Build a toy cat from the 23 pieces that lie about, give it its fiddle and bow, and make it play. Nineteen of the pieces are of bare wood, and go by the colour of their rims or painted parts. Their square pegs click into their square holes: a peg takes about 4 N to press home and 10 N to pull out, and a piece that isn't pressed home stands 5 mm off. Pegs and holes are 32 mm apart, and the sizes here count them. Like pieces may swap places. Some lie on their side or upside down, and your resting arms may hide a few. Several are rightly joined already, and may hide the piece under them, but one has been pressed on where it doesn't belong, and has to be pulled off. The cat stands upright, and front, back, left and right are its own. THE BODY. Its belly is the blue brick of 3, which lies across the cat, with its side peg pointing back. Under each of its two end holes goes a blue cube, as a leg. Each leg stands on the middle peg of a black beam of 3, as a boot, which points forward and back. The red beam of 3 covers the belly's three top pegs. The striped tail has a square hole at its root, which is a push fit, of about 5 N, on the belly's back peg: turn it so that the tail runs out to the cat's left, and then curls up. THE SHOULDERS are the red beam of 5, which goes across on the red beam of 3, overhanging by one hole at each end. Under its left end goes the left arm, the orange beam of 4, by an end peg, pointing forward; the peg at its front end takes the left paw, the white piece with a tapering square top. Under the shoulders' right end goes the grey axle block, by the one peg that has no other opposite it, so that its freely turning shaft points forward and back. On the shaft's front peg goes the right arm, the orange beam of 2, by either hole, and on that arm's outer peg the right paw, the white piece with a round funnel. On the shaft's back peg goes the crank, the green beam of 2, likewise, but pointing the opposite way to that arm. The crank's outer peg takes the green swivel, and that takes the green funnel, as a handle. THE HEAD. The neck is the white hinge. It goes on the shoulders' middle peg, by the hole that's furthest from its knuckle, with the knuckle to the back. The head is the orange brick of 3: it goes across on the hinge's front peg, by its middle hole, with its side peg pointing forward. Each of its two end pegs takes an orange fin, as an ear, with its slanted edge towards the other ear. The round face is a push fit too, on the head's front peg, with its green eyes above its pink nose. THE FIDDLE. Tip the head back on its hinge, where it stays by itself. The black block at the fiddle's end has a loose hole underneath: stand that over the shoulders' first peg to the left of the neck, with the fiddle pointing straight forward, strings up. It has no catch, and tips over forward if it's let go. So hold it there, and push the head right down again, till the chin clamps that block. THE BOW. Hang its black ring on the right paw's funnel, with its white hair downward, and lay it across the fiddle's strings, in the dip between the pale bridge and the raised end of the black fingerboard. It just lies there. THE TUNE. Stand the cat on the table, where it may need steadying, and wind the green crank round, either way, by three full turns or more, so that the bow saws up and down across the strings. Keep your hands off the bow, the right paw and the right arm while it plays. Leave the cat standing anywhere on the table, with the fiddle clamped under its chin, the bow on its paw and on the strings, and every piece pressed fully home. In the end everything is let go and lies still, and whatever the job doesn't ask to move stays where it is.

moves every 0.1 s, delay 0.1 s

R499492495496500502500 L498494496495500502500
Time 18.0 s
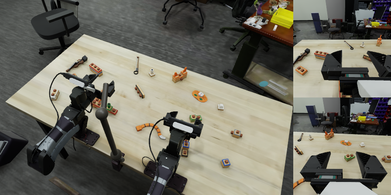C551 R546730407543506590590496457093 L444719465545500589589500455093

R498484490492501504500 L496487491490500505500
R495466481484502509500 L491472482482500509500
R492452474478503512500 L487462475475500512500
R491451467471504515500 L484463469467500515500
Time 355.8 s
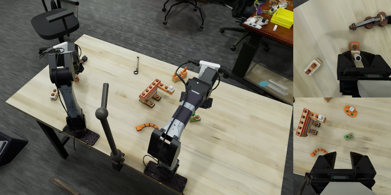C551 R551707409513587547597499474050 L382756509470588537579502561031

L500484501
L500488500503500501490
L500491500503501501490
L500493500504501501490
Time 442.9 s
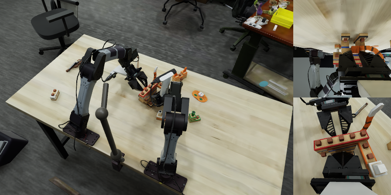C551 R508752456451553570581496559000 L495752471557570457561499579025

L502497500
L501497499
L501497499
L501498499
L501498499
L501498499
L501498499
L501498499
L501498499
L501498500
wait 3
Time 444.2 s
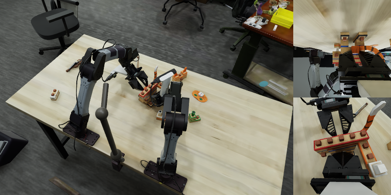C551 R508752456451553570581496559000 L496752471558569457561498579025

hold
L500500497
L502499495500501500490
L503499494
L503499493501502500490
L503500495
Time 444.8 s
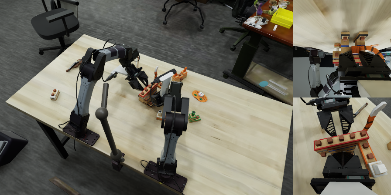C551 R508752456451553570581496559000 L496751470557569456562499579025

L502500495
L502499495
L502499496
L502499496
L502499496
L502499496
L502499496
L502499496
L502500496
L502500497
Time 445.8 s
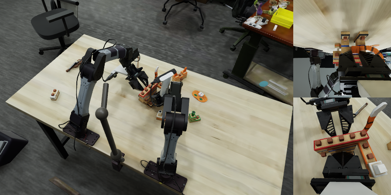C551 R508752456451553570581496559000 L497751470556570457562498578025

L501500498
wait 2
R496496502502498501500 L504498495497500498490
R491491503504497502500 L508495490496500497490
R486486504506495503500 L513491484494500495490
R481481505508493503500 L518488478492500494490
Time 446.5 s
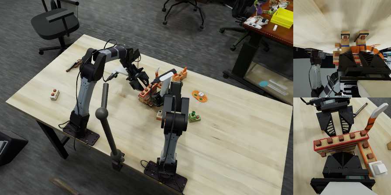C551 R508752456451553570581496559000 L498751469556570457563498578025

R476475506511490504500 L522484473490502492490
R470469507513488505500 L524479468487503489490
R465464507515486506500 L528476463485504487490
R460459508517484507500 L531472458484505486490
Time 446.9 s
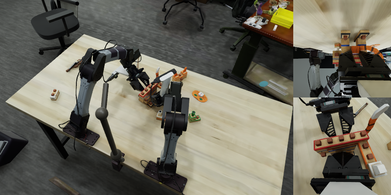C551 R508752456451553570581497559000 L498751468557570457562498579025

R461459508517484507500 L531472460482505483490
R461459508517484507500 L530472462480505480490
R461459508517484507500 L530472462480505480490
R462459508517484507500 L530472462480505481490
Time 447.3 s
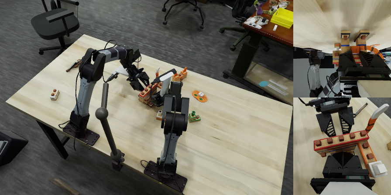C551 R508751456451552570581497559000 L498751468557570458561498579025

R462459508517484507500 L531472459485506486490
R461459508517484507500 L531473457489506492490
R461459508517484507500 L531473457488506492490
R462460508517484507500 L531473458488506491490
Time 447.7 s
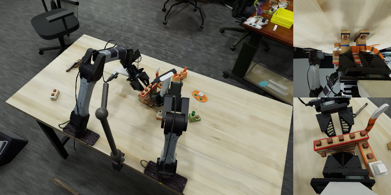C551 R508751456451552570581497559000 L498751468557571458561498579025

R461459508517484506500 L530474459484505486490
R461460508517484506500 L529473459482503483490
R461460508517484506500 L530474460482507483490
R461460508517484506500 L532473462483511483490
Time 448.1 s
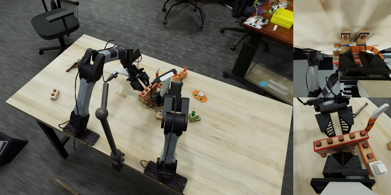C551 R508751456451552570581497559000 L498751468557572460559498580025

R461460508517484506500 L532473461483510483490
R461460508517484506500 L531474460482507483490
R461460507517484506500 L530474460482505484490
R461460507517484506500 L530474459482506484490
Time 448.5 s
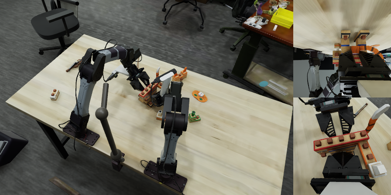C551 R508751456451552570581497559000 L498751468556572459561498579025

R462460508517484506500 L531474460482506483490
R462460508517484506500 L531474460482506483490
R461460508517484506500 L531474460482506484490
R461460508517484506500 L531474460482506484490
R461460508517484506500 L531474460482506483490
R462460508517484506500 L531474460482506483490
R462460508517484506500 L531474460482506483490
R461460508517484506500 L531474460482506484490
R474473506512490504500 L521482473487504488490
R487485503507495502500 L511491485492502493490
R494494502503498501500 L506497493495501496490
R502502501500501500500 L500502501498500499490
R508498494 L501502500498500499521
R514495487499502501500 L501501499498500498521
R527490472493507503500 L497493502498500498519
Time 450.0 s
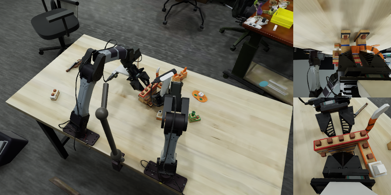C551 R508751456451552570581497559000 L498751468556572458562498579035

R537486459487512505500 L490486507
R542484444481517506500 L482468513498497500500
R541487433475521506500 L476452517498495501500
R542493424470525508500 L479441525506497495500
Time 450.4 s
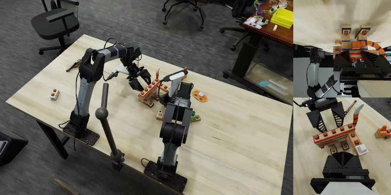C551 R523740444462556573590503544000 L497743470558570458561498579045

R544499421466529508500 L485438527513500490500
R550499423466533509500 L505447526521507484500
R553495427467535508500 L522457527527511481500
R555492429470537507500 L535467530532514479500
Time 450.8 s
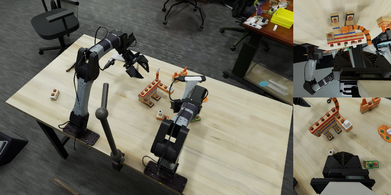C551 R536735427478570568598515516000 L497726477565568467560480577045

R554491429472537506500 L542470534536515478500
R554491429474537505500 L548471536540516477500
R554489430476537503500 L550473540542515477500
R554487431479537501500 L548479539543514478500
